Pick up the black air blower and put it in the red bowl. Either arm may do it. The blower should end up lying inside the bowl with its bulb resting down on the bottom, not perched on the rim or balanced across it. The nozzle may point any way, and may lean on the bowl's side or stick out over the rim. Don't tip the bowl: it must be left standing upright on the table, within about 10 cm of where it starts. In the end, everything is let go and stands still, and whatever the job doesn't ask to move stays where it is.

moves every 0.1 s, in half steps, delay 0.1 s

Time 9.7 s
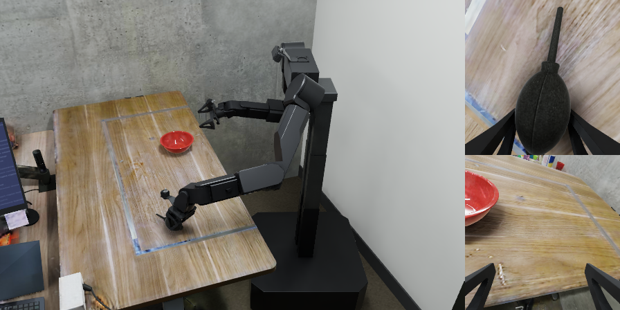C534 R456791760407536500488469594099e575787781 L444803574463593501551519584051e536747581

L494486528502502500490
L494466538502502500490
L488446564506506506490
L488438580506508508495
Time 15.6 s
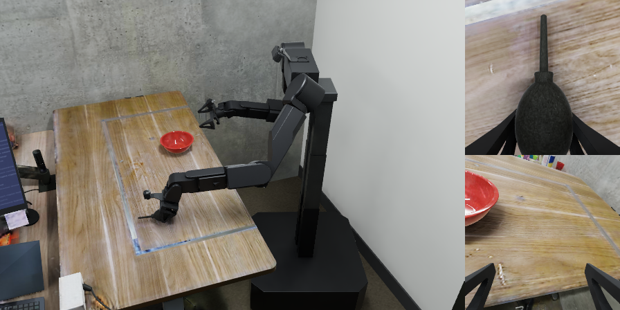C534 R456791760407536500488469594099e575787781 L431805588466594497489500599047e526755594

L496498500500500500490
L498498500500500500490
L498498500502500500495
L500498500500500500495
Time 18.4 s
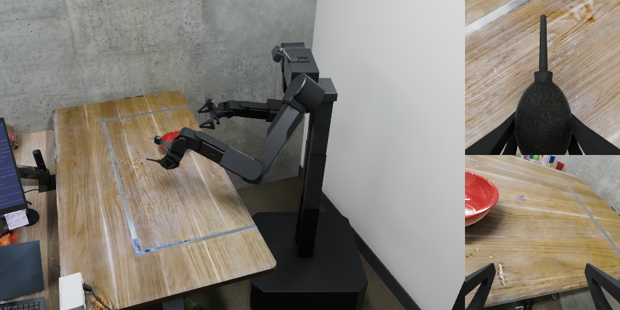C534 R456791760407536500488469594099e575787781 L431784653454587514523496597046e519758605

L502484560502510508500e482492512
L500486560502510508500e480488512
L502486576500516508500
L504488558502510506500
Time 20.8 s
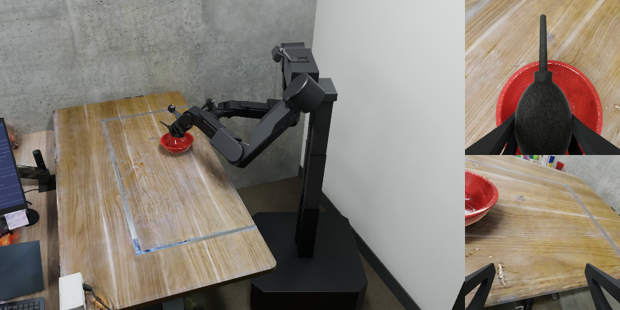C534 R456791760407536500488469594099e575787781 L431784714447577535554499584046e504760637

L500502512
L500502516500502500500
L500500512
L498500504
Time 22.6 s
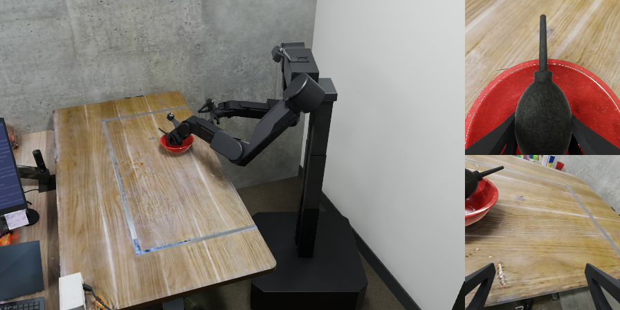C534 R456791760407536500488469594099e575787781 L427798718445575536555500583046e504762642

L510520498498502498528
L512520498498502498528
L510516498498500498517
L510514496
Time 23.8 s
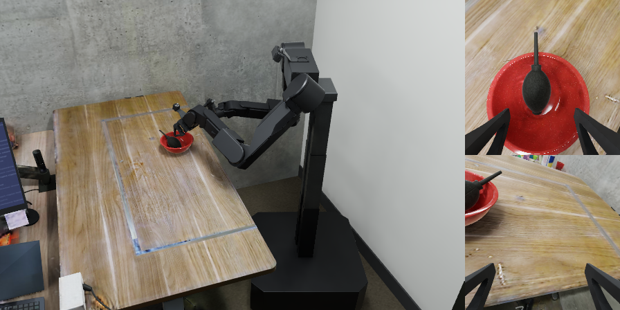C534 R456791760407536500488469594099e575787781 L437780715448577536557500582072e505761636

L494486486
L494496482
L494496484
L494496482
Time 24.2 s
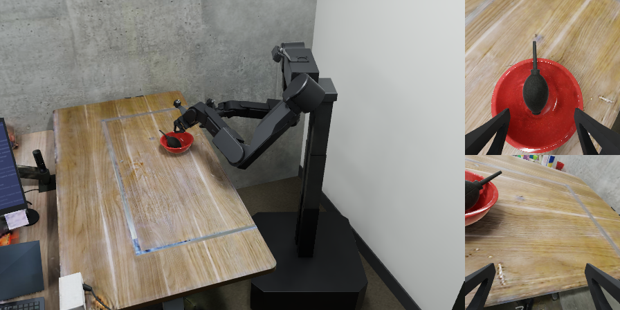C534 R456791760407536500488469594099e575787781 L437779715447576537557500582072e505761635

L496494488
L498494494
L500494500
hold
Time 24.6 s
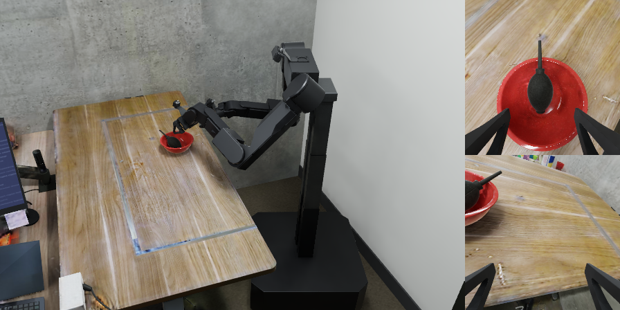C534 R456791760407536500488469594099e575787781 L436778713446576536556501583072e505761634

hold
hold
hold
hold
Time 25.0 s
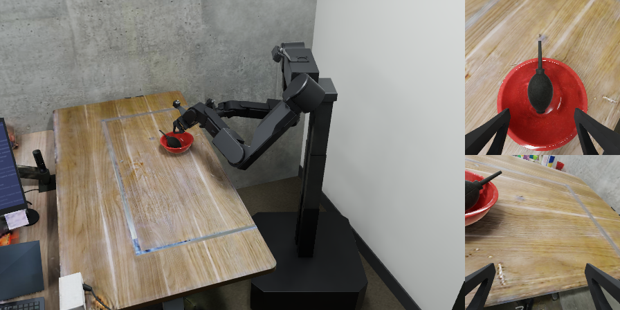C534 R456791760407536500488469594099e575787781 L436778713446576536556501583072e505761634

hold
hold
hold
hold
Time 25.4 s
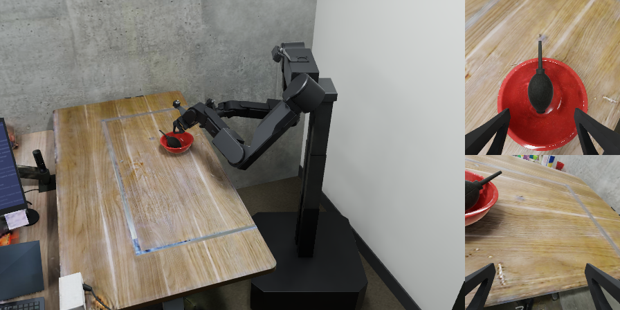C534 R456791760407536500488469594099e575787781 L436778713446576536556501583072e505761634

hold
hold
hold
hold
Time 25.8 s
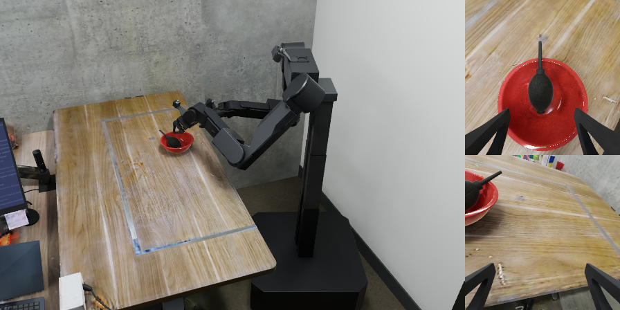C534 R456791760407536500488469594099e575787781 L436778713446576536556501583072e505760634

done
